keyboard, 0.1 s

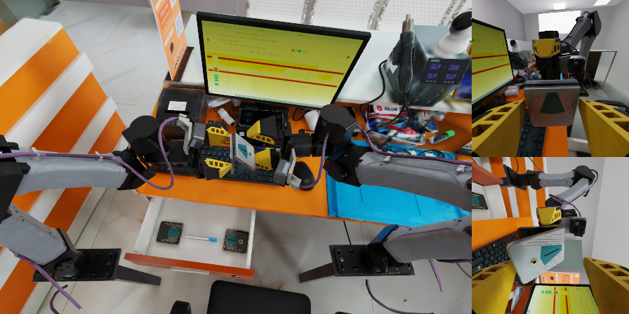R 42 463 307, -100 8 -1, -8 -100 4, 93. L -18 470 300, 100 -1 0, 0 -1 -100, 70. Camera 707, 1 86 52, 100 -1 0

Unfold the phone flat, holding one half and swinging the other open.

R> d4 r10 w1 j1 L> r1 x14
